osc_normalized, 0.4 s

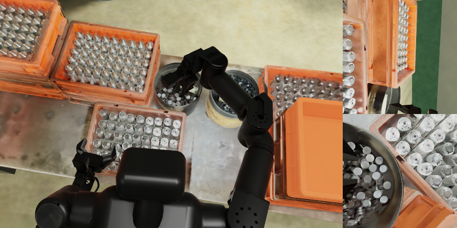R 519 -46 181, -18 21 -96, 74 67 1, 27. L 259 233 233, 96 -13 -26, -13 -99 1, 107. Camera 5 -46 1314, 34 2 -94, 10 -100 1

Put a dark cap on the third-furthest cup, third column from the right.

[-0.065, 0.015, -0.230, -0.004, -0.001, 0.214, 0.50, 0.000, 0.000, 0.000, 0.000, 0.000, 0.000, -1.00]
